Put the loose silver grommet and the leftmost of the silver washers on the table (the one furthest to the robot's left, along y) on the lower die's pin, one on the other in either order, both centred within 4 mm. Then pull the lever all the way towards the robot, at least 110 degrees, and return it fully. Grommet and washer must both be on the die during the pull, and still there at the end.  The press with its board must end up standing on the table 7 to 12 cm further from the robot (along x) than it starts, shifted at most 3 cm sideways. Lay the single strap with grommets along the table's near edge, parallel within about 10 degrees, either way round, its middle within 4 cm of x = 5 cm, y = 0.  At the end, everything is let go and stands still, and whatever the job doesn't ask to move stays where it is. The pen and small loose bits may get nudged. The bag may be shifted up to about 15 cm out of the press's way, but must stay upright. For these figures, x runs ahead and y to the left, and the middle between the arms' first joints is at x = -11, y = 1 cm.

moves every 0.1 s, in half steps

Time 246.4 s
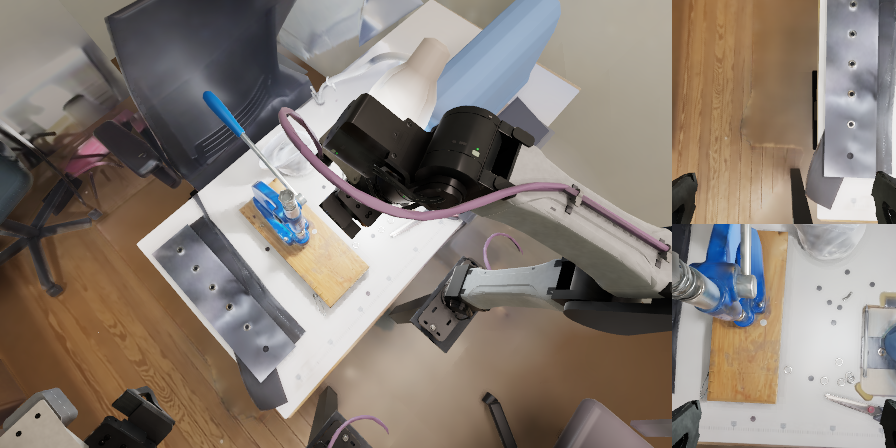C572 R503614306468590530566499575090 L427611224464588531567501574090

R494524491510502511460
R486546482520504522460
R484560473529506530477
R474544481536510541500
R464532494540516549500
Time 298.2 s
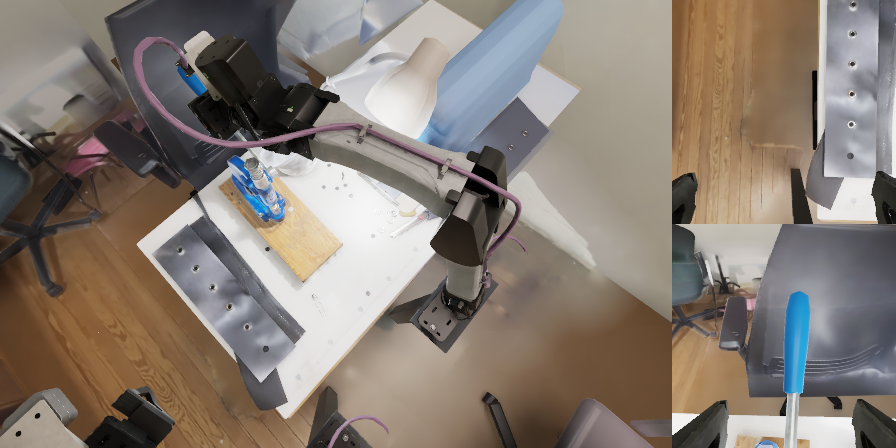C572 R441608351435546560568500574062 L427611224464588531567501574090

R470534540495510497495
R468540544496510495495
R462534549497510498495
R464546550495508497495
R474552542494506494495
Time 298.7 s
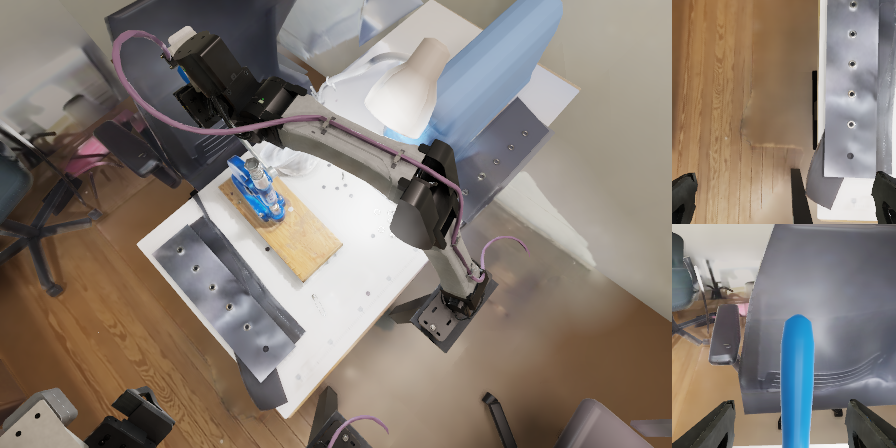C572 R432614360437545563570500571054 L427611224464588531567501574090

R477546537494504494495
R488532523496504495500
R489528517495502497500
R492528514495502497500
R489526517
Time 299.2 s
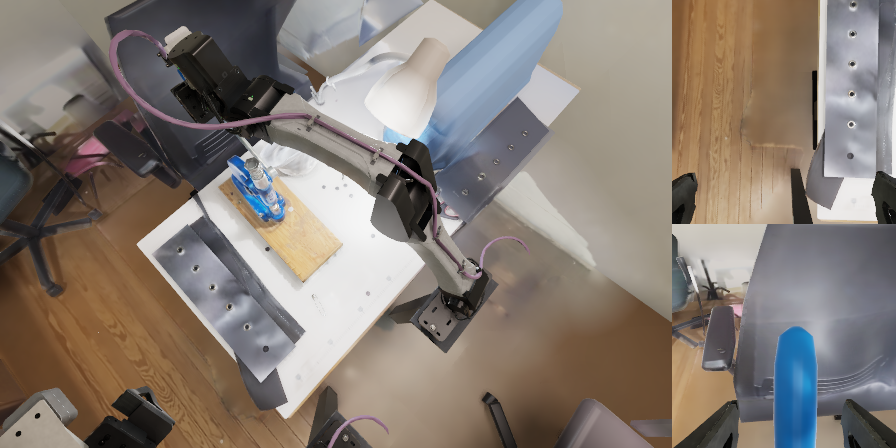C572 R428617365437546563571500570051 L427611224464588531567501574090

R492532516494502494500
R494534513494502494500
R495532511494500494500
R495532508494500494500
R494530510494500494500
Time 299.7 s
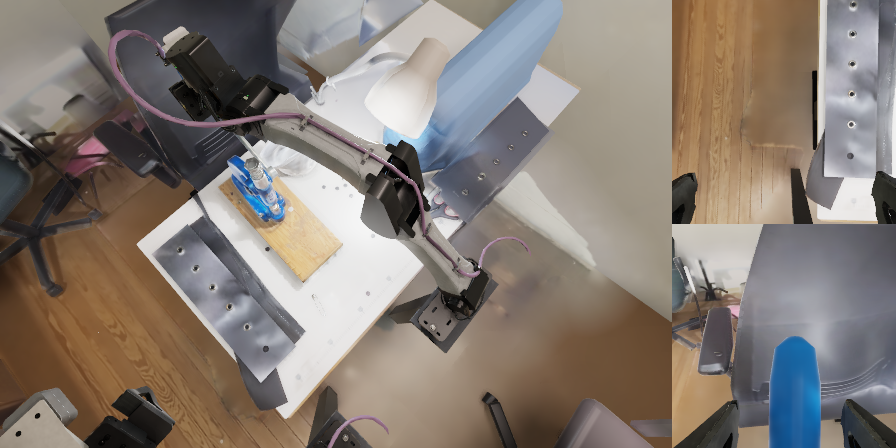C572 R425620368438545564572500570051 L427611224464588531567501574090

R496528507493500496500
R501526503494500494500
R504524500494500494500
R503520499493500496500
R503520499495500497500
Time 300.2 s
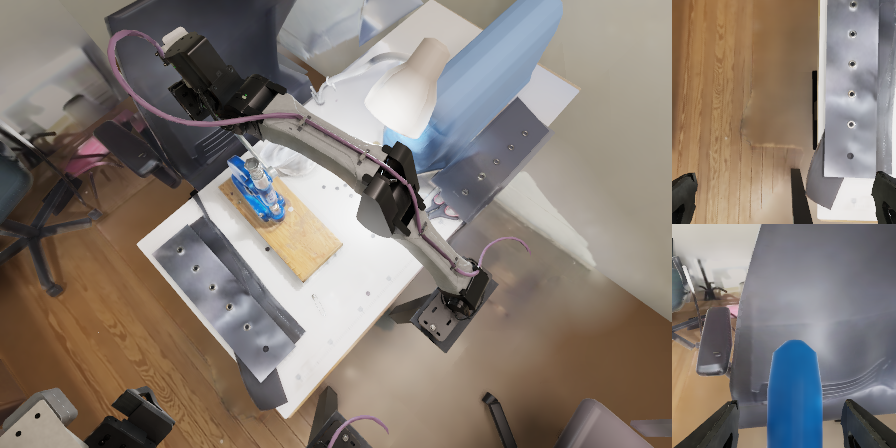C572 R425621369438546564572500570051 L427611224464588531567501574090

R503520499495500497500
R503520499495500497500
R503520499495500497500
R503518499496500495500
R501518498
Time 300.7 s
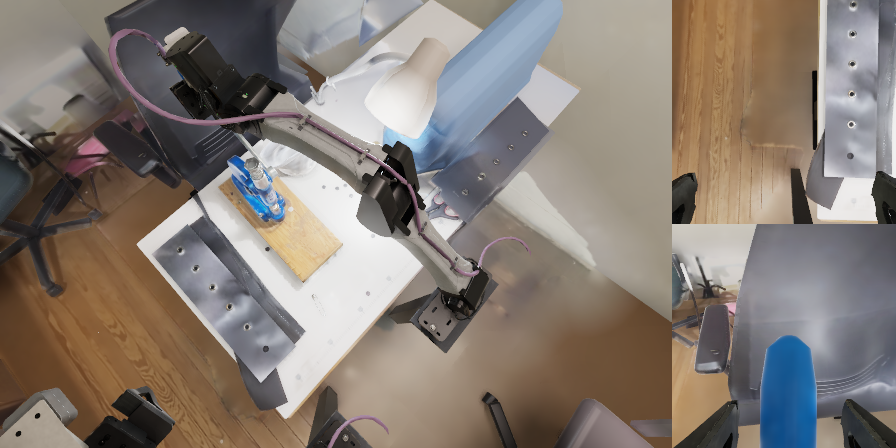C572 R426622369439547564572500569051 L427611224464588531567501574090

R499514497
R498506499
hold
hold
R498496499
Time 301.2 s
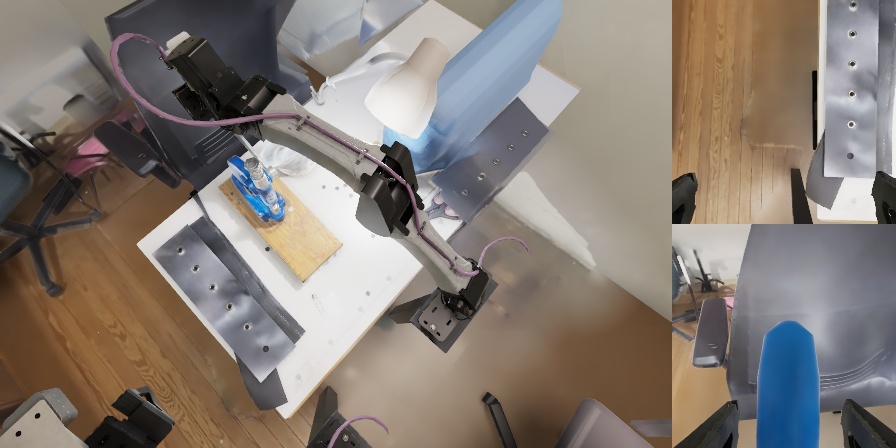C572 R426624369440549563572499569051 L427611224464588531567501574090

R498494499
R498492499
R498492499
R498492499
R498492499
R500492500
R500494500
R500496500
R500496500
R500496500
R500496500
R500496500501500503460
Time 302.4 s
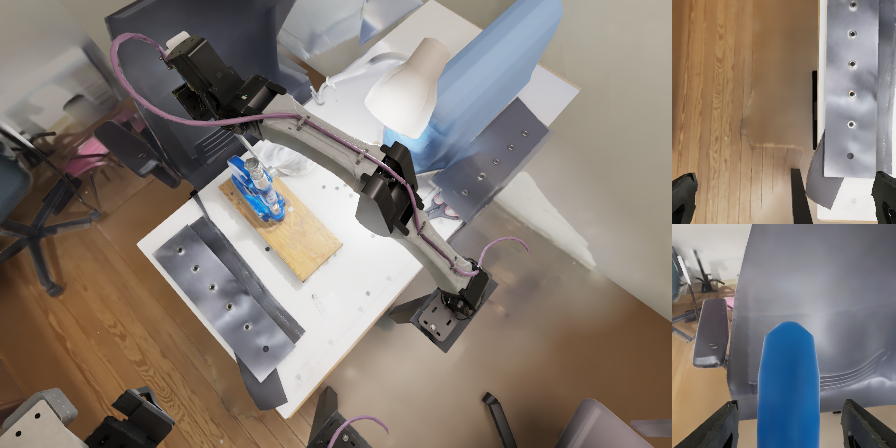C572 R426624369440549563572499569041 L427611224464588531567501574090

R500496500501500503460
R500496500501500503469
R500496500502500501477
R500496500502500501477
R500496500502500501477
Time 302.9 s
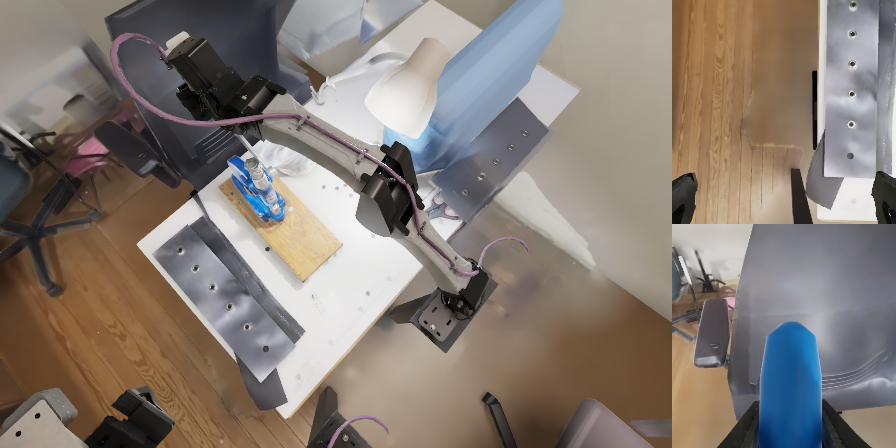C572 R425624369440549563572500569024 L427611224464588531567501574090

R506476494504500505490
R513454487506500509490
R523432479508500510490
R532412471511500509490
R546392460511500509490
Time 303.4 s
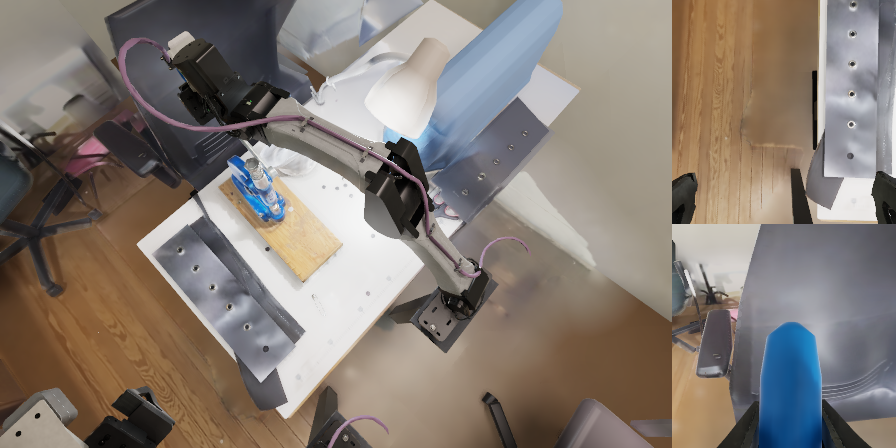C572 R426621368437542565572501570024 L427611224464588531567501574090

R555378450511500509490
R568372436509502508490
R575376429508502505490
R582388421510504504490
R587402417510504504490
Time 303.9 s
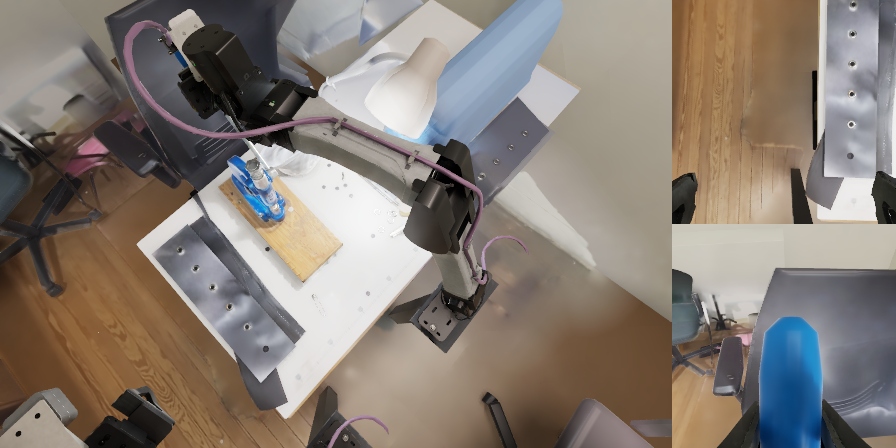C572 R435601359432530567571503571024 L427611224464588531567501574090

R586420419510504504490
R582438421509504501490
R574454431508504498490
R571466431508504498490
R575472429508504498490
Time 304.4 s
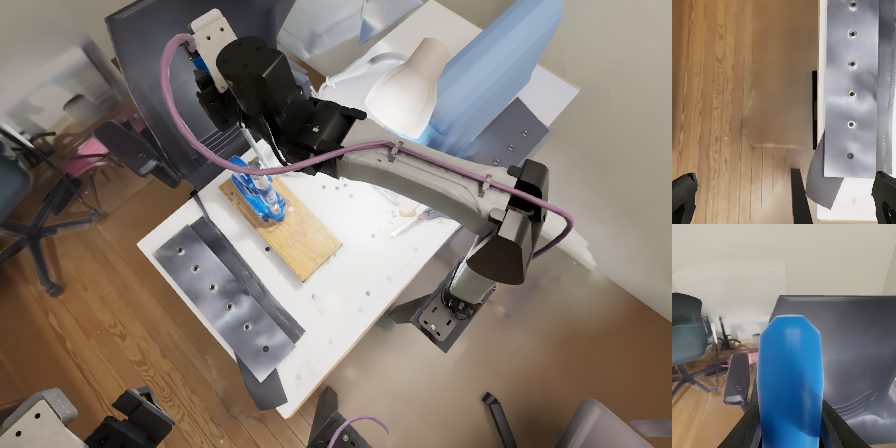C572 R448589345430519569571504571024 L427611224464588531567501574090

R576478427508504498490
R576488427508504498490
R573496428509504496490
R571502431508504495490
R571514431508504495490
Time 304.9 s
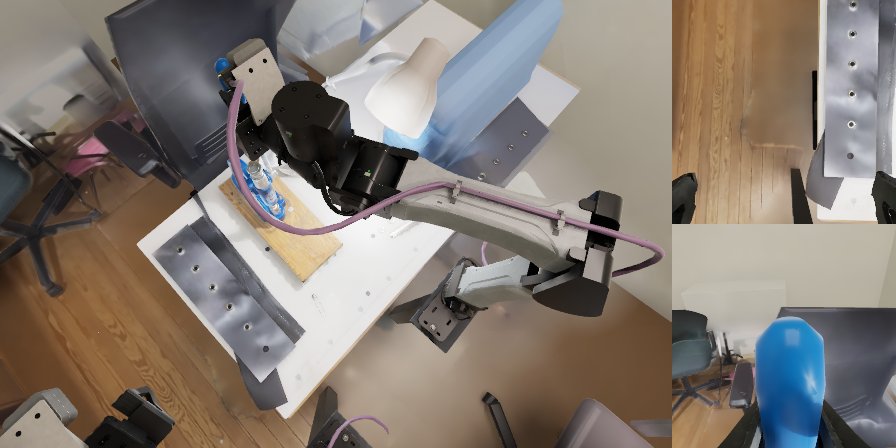C572 R461585332429509570571504571024 L427611224464588531567501574090

R568526432507504493490
R567532434507504493490
R562544438506504490490
R561554439506504490490
R558560442506504490490
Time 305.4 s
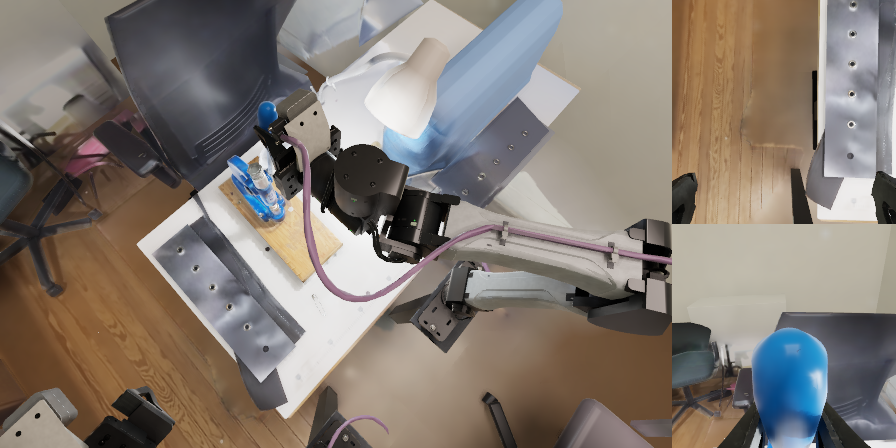C572 R474588318429500571570504571024 L427611224464588531567501574090

R554570444507504488490
R552578447508504486490
R548582450507504485490
R546590453508506484490
R541596457508506484490
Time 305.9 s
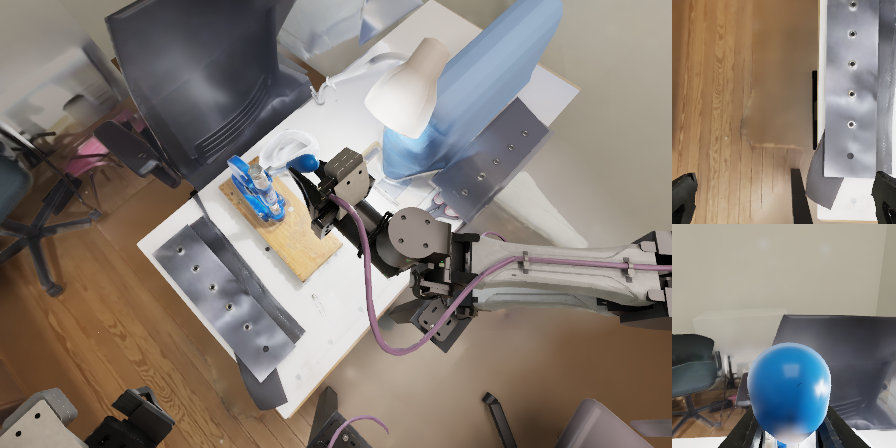C572 R485596307429491570570504571024 L427611224464588531567501574090

R537596464509506482490
R524582477505506480490
R518576483504506479490
R513576487503506476490
R511580486503506476490
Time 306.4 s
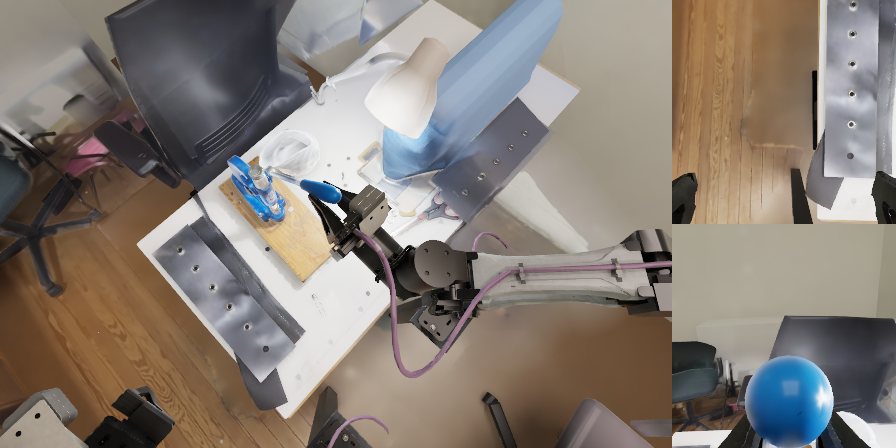C572 R491603301430485569570504572024 L427611224464588531567501574090

R509576489501506475490
R507572493503508473490
R505568496503508473490
R502568497501506472490
R502566497501506472490
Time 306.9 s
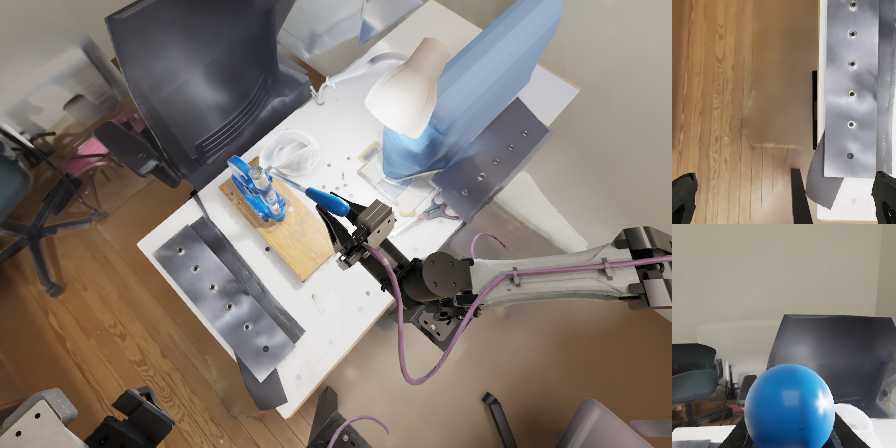C572 R493607299430483569570505571024 L427611224464588531567501574090

R502566497501506472490
R502568497501506472490
R501564498501506472490
R499560502501506472490
R496556502501506472490
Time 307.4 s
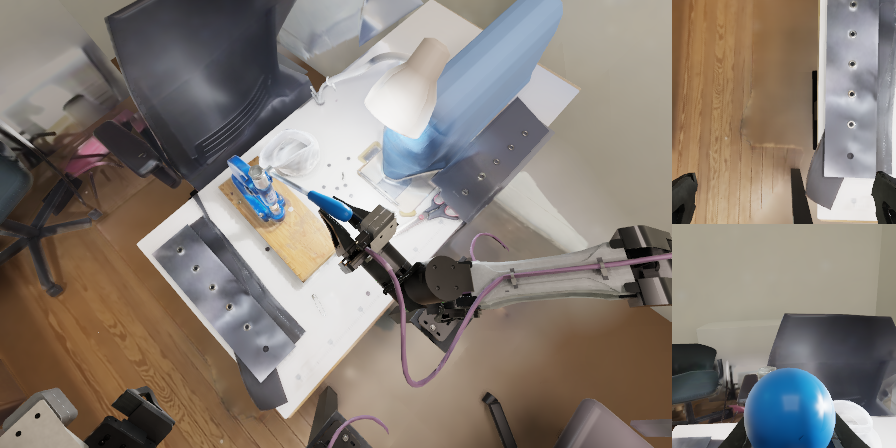C572 R494608298430482569570505572024 L427611224464588531567501574090

R496556502501506472490
R496554502501508472490
R496554502499508471490
R498554503499508471490
R498552503501506472490
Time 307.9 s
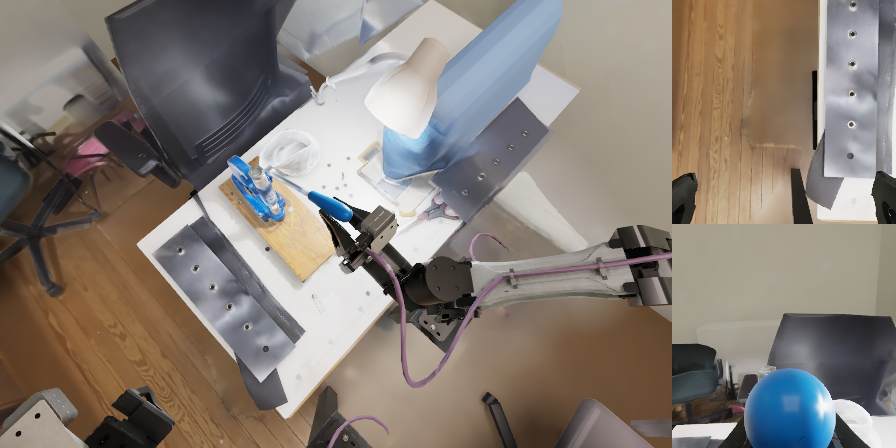C572 R494609298430482569570505571024 L427611224464588531567501574090

R495554504501506472490
R483528515499506471490
R472504530497506470490
R461476539495504471490
R451466548494504472490
R448466550491502473490
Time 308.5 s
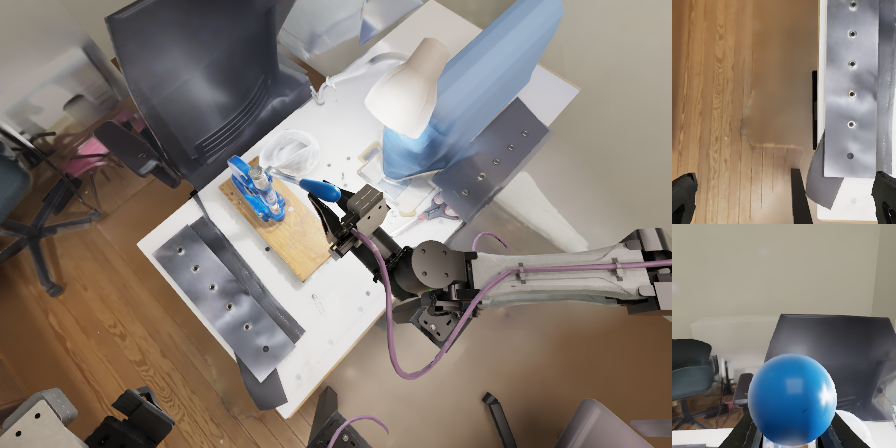C572 R489601303431487571571503570024 L427611224464588531567501574090

R449466548490500475490
R447468552489498476490
R446476553489496476490
R446474553488496478490
R442476556488496481490
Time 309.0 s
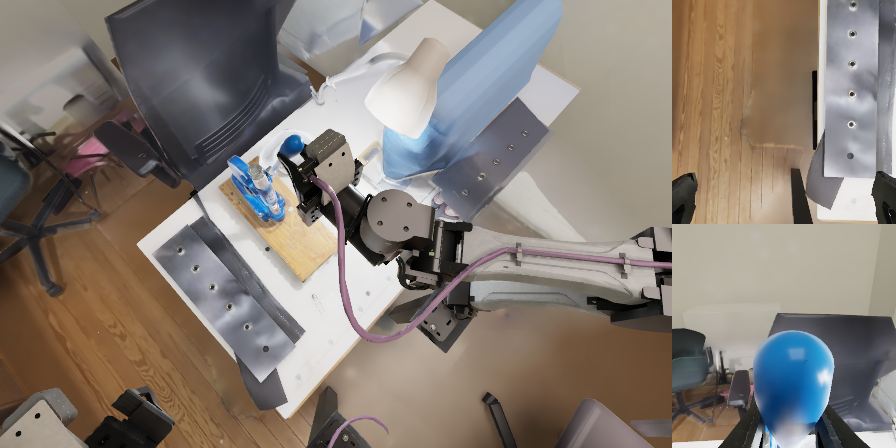C572 R479591313431496573573502569024 L427611224464588531567501574090

R441474557487496483490
R441472557488496485490
R441474560489496488490
R441474560490496489490
R441472560491496492490
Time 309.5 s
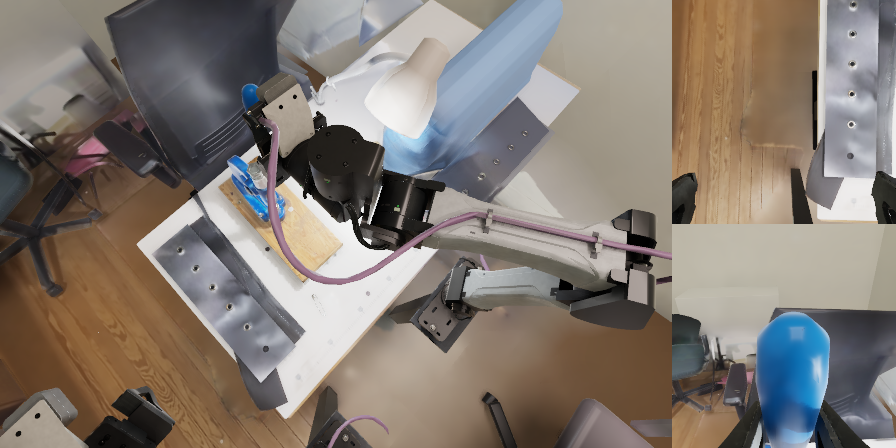C572 R467586326432507573573501568024 L427611224464588531567501574090

R439476563491496492490
R439480563492496495490
R439480563492496495490
R439486563492496495490
R439492563492496495490
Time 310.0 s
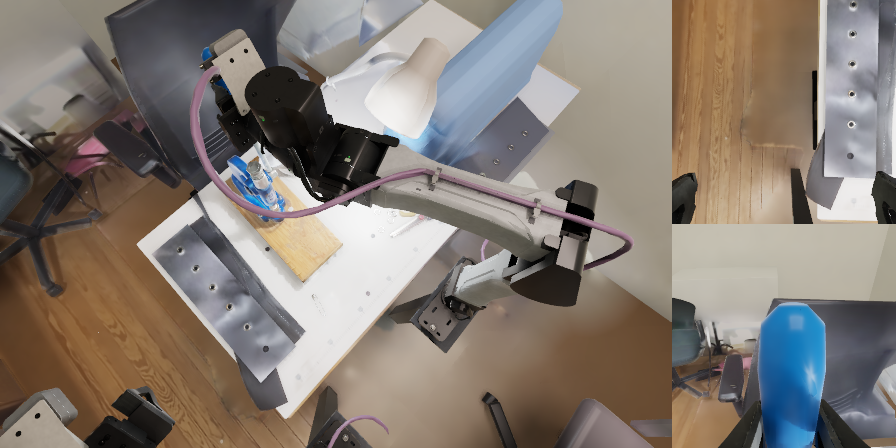C572 R454588339433517572573500568024 L427611224464588531567501574090

R440494562492496497490
R441500560492496497490
R441504560492496497490
R445506558492496497490
R447512554494496499490
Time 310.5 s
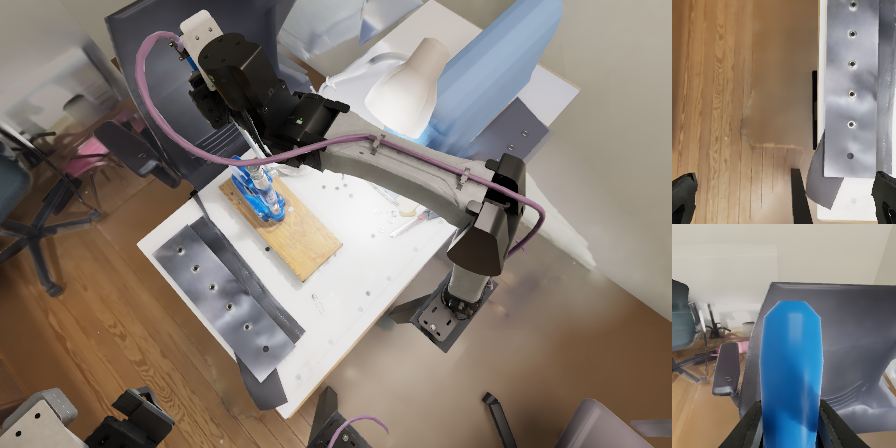C572 R443595351434527570573500569024 L427611224464588531567501574090

R449516551494496499490
R460506541494496501490
R460512541494498501490
R459516543494498501490
R468504532
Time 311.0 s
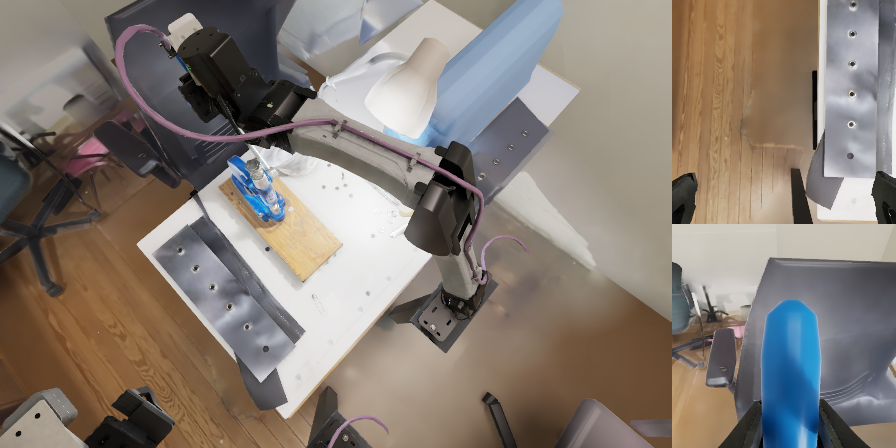C572 R434605359436536568573499569024 L427611224464588531567501574090

R469506530498498503490
R472504530498498503490
R469512530496498502490
R468518532496498502490
R474508526499496506490 L494516525500500500460
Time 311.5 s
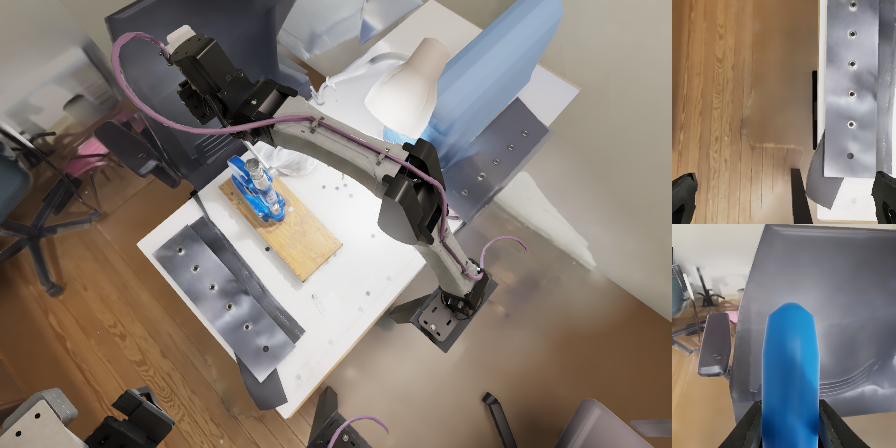C572 R429616365439543566573499568024 L427611224463588531567502574081

R477498521500496507490 L486534548500502500460
R481488519502498508490 L479550567500502500460
R486476515504498509490 L477542552500498500460
R489464510504498512490 L470538552502496504460
R493454507506498513490 L468534558504494505478
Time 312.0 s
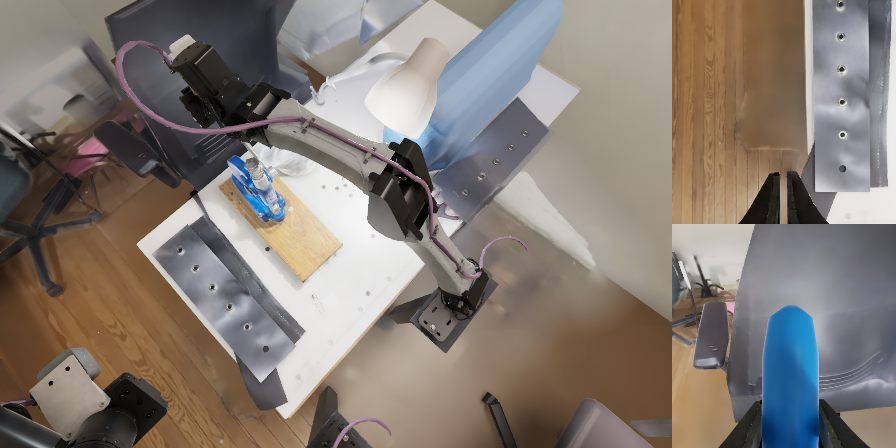C572 R428622367439546565573499569023 L426619234466588532570501571002

R493452507506498513490 L469544573504496505500
R493452507506498513490 L472538556
R493452507506498513540 L471540555502496504500
R494452506506498513540 L468538558504496505500
R494454506506498513540 L469546573502498504500
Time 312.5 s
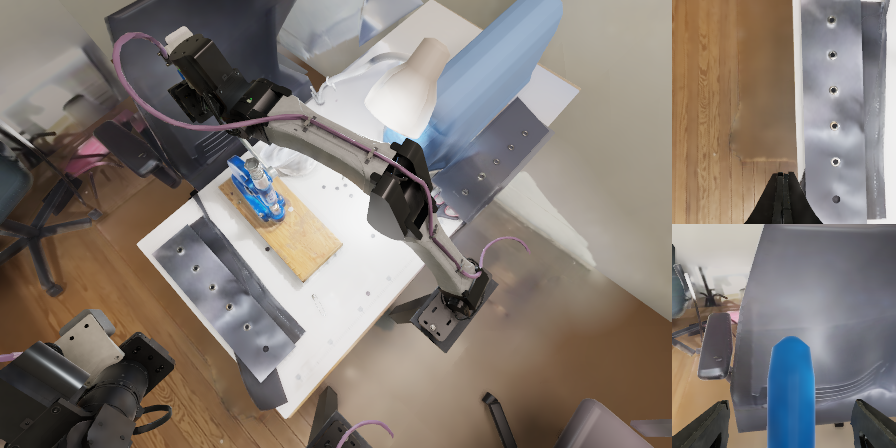C572 R426617367437541566572501569063 L422626246466588534571501570000

R499484502502500504510 L477540556
R505502496498500496505 L475540555
R510500492496500495500 L474538557504496505500
R511494490496500495500 L473548570502496504500
R511498490496500495500 L478542555
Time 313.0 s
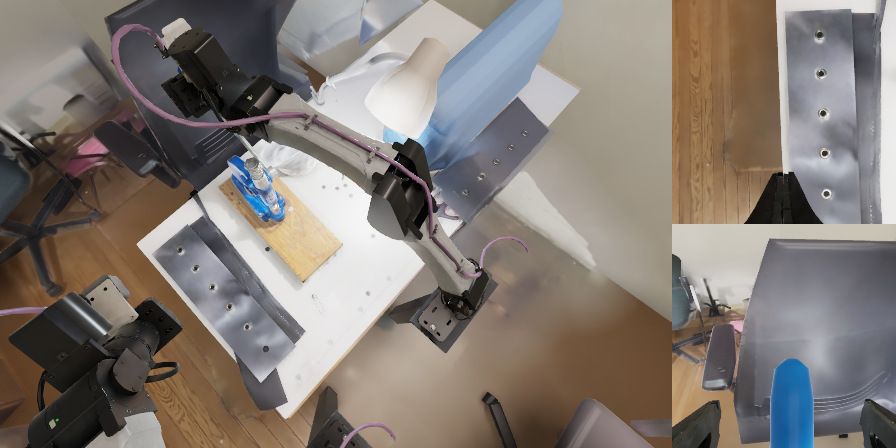C572 R426614368435539566572502569070 L419635258467588534572500569000

R523472479496500495500 L475542555502496504500
R536450468496500495500 L472536560504496505500
R547424459496500495500 L469542573504498505500
R544426464 L475534560
R559442462497500493500 L474528561505498508500
